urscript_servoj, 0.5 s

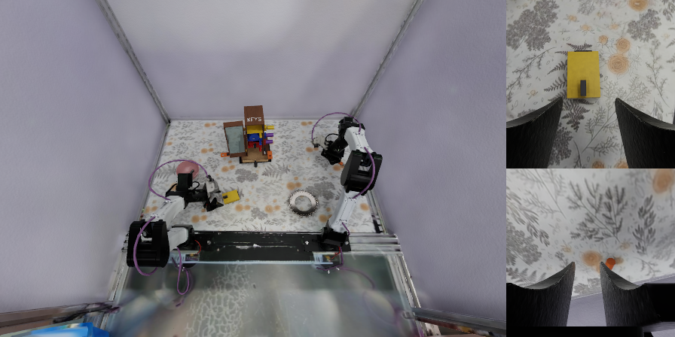R joints -12 121 101 -67 -12 -82, 404 -390 72, 10 20 -98, 94 -34 2, 36. L joints 0 64 21 -19 59 56, 197 180 54, 25 -85 -47, -96 -30 2, 71. Camera -173 -1 957, 51 2 -86, 1 -100 -2
servoj([-0.2057, 2.1069, 1.7583, -1.1745, -0.2140, -1.4225]) # right
rq_move(151) # right
servoj([0.0024, 1.1231, 0.3678, -0.3242, 1.0229, 0.9716]) # left
rq_move(52) # left

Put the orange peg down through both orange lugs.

servoj([-0.3343, 2.2613, 2.0023, -1.2884, -0.2012, -1.4711]) # right
rq_move(148) # right
servoj([0.0038, 1.1233, 0.3648, -0.3120, 1.0168, 0.9617]) # left
rq_move(50) # left
